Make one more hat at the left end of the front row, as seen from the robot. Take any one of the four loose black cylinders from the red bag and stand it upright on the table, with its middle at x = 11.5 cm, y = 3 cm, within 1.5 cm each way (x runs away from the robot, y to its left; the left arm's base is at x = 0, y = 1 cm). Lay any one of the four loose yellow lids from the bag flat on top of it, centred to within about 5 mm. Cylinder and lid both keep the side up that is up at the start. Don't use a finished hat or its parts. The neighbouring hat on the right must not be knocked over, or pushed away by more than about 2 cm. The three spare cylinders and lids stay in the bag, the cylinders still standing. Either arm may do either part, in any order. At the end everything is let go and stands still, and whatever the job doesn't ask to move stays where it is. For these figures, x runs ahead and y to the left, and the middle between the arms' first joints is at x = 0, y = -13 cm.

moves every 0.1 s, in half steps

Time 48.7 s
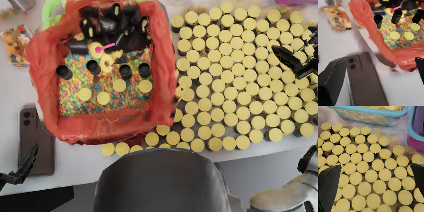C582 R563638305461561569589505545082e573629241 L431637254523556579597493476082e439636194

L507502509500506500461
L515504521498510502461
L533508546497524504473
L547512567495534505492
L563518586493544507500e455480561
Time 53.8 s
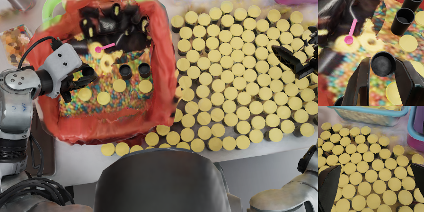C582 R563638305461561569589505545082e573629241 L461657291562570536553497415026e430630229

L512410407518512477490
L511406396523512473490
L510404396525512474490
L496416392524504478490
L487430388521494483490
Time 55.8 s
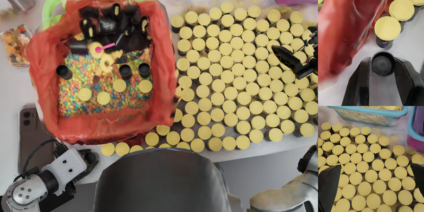C582 R563638305461561569589505545082e573629241 L461669246557571540557501418026e446629182

L505512493
L505506493
L505504493
L503504492
L503504492
L503504492
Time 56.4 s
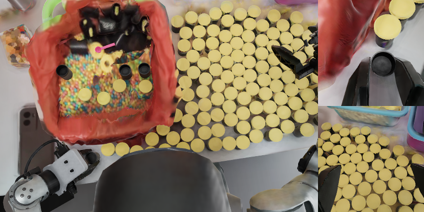C582 R563638305461561569589505545082e573629241 L461670245557571541557501418026e446629181

L503504492
L503504494
L501502494
L501502494
L501502496
L501502496
L501502496
L501502496
L501502496
L501502496
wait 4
L500502498498500498516
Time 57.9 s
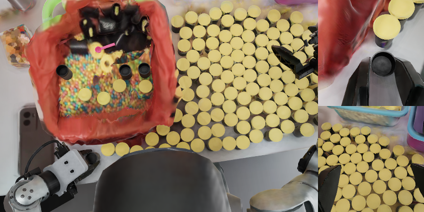C582 R563638305461561569589505545082e573629241 L462670245558571540557500418028e446629181

L500502498498500498516
L500500502502500500512
L499494508506502501500
L499494508
L499496506
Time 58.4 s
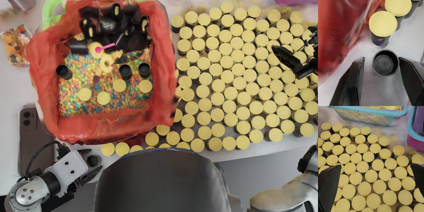C582 R563638305461561569589505545082e573629241 L462671244558571539557498418041e446629181

L497496506
L496486499
L492474497
L479444494
L466418496502498498500
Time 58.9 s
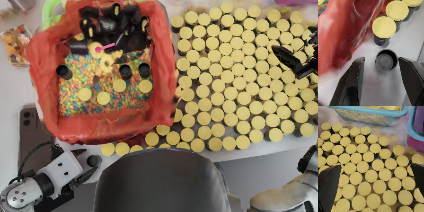C582 R563638305461561569589505545082e573629241 L459665244558571540557499418041e445627181

L453392502505494495500
L446376507506490491500
L449382526509492485500e450452518
L456392541514492480500e447454527
L491460567517496472500
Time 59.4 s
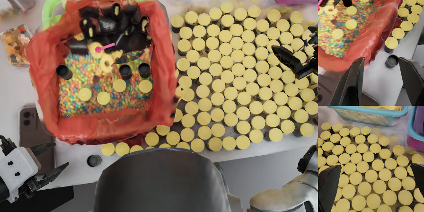C582 R563638305461561569589505545082e573629241 L451642249563563545558499419041e436620185

L518516586523498469500
L543550594509512481500
L551554592496524497500
L547534581482534521500
L541518572474536534500
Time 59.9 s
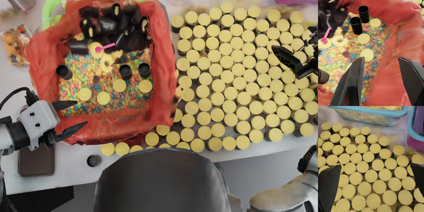C582 R563638305461561569589505545082e573629241 L460646270572559536543504410041e427623205

L531536558473532538500
L523566546474526534500
L512594522478514523500
L500598510483510519500
L496576501490504512500
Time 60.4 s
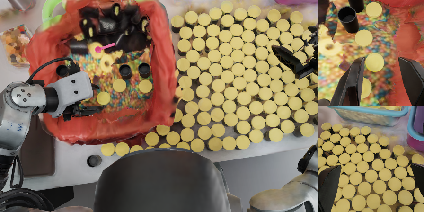C582 R563638305461561569589505545082e573629241 L466659277565575515526497403041e425620225

L494544511498504510500
L492518511503500507500
L492504511
L494496511
L494492511
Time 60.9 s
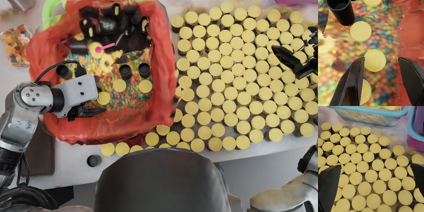C582 R563638305461561569589505545082e573629241 L466664277563576513525496403041e426623226

L494492513
L494492511
L494494509
L497494508
L497496506
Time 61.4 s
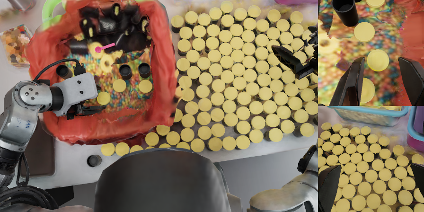C582 R563638305461561569589505545082e573629241 L466663278563577514525498403041e426623227

hold
hold
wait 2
L500512500
L502522500
L504526501
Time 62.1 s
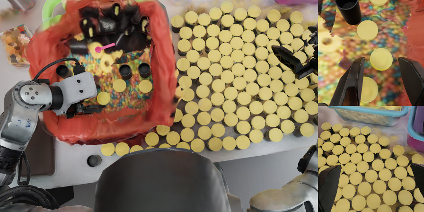C582 R563638305461561569589505545082e573629241 L466664279562577516526499403041e426623227

L504526499
L504522499
L505518497
L505512497
L505508497
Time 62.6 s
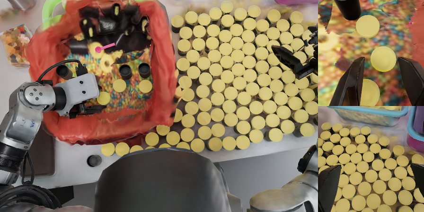C582 R563638305461561569589505545082e573629241 L466667279562577516526499403041e427625227

L505506497
L505504497
L505504497
L505504497
L505504497
L503504496
L503502496
L503502496
L503502496
L503502496
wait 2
L500502498498502500481
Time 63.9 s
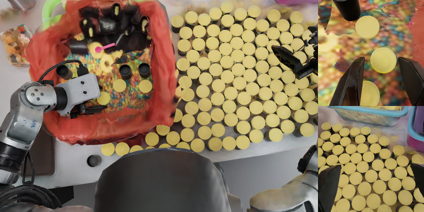C582 R563638305461561569589505545082e573629241 L466668279562577515525499403038e427625227

L500502498498502500481
L498502500498500502487
L494502501500498502495
L494502501500498502495
L494500501500498502495
L492488501
L490476500
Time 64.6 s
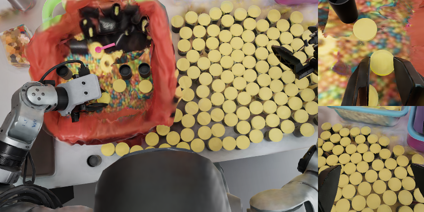C582 R563638305461561569589505545082e573629241 L466667279562577514525498403027e426624226

L487442494500498498490
L491410490505498493490
L483388471511496482504
L474386453513494472500
L460398438520492465490
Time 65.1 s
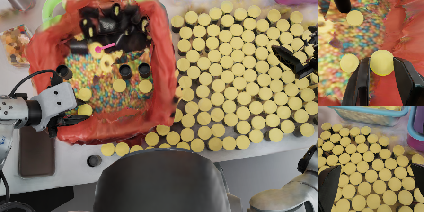C582 R563638305461561569589505545082e573629241 L458655268566573515532490406027e423616215

L453402441531490463490
L459418428529488485504
L470432414521490510500
L493464399507494532500
L505486397499496540500
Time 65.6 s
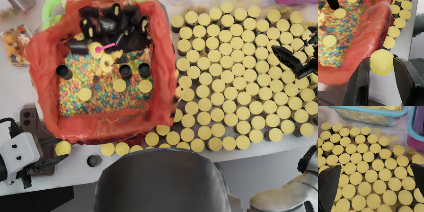C582 R563638305461561569589505545082e573629241 L452645247567569527542494410027e430616190

L514536431498498534500e547468427
L514576466500500522500e529480460
L515590494505502509500
L516584501
L512560500
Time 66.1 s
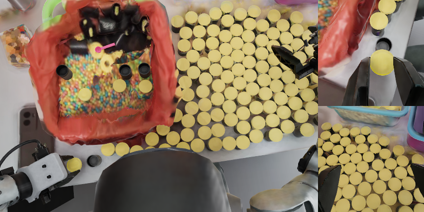C582 R563638305461561569589505545082e573629241 L454659241557578527544499410027e436614183

L511542498
L507520497500500498490
L506508499500500498504
L504500499
L504498501
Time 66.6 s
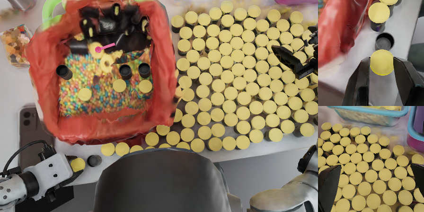C582 R563638305461561569589505545082e573629241 L454664241556578527545499411027e436616183

L504498501
L506498501
L506498499502500498490
L504498499
L504498499500500498504
hold
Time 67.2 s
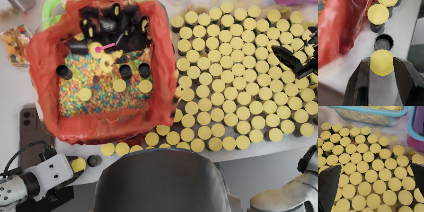C582 R563638305461561569589505545082e573629241 L455664241557578527545499411027e436616183

hold
hold
L500500500500500500490
L510502504
L519502507500500500504
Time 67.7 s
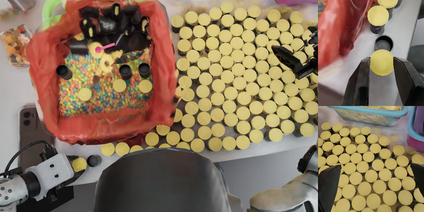C582 R563638305461561569589505545082e573629241 L456664241557577528545499411027e436616183

L531504511
L534506512500500502490
L527508507
L518512503498500502504
L508514501
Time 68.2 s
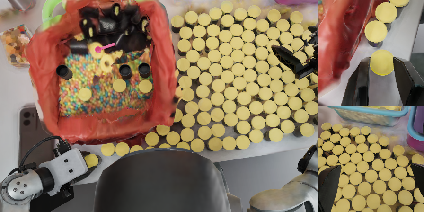C582 R563638305461561569589505545082e573629241 L462665243557577527545498411027e434617185

L504514501500500500490
L500510498
L498506500500500502504e495492503
Le493492503
L498502500500500502490
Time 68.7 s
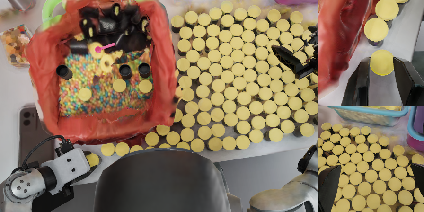C582 R563638305461561569589505545082e573629241 L462666243556578527544499410027e434616186

hold
L500500498500500498504
L500500498500500500516
L500500500500500500515
L496490499500500500511
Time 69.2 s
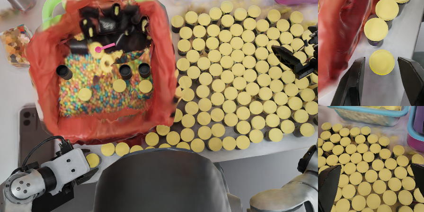C582 R563638305461561569589505545082e573629241 L462666243556578527545499411040e434616185

L494478497
L474464485
L456456474
L444456472
L443460476
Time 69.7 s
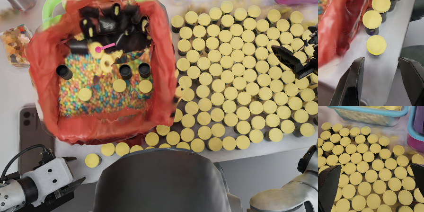C582 R563638305461561569589505545082e573629241 L455659238557578527545498411041e437612181

L456472482
L468480486e503478494
L483490493e498480500
L490494498
L495496505
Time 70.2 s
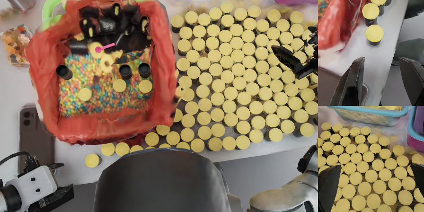C582 R563638305461561569589505545082e573629241 L451656236557578527544498410041e438609179

L495498503
L495498503
L496498501
L496498501
hold
hold
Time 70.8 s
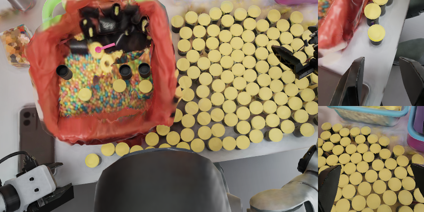C582 R563638305461561569589505545082e573629241 L450656236557578527544499410041e438609179

hold
hold
hold
hold
hold
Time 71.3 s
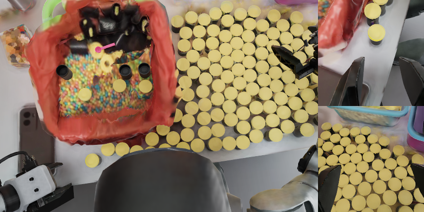C582 R563638305461561569589505545082e573629241 L450656236557578527545499410041e438609179

hold
hold
hold
hold
hold
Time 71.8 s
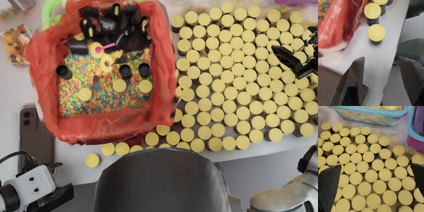C582 R563638305461561569589505545082e573629241 L450656236557578527545499410041e438609179

done
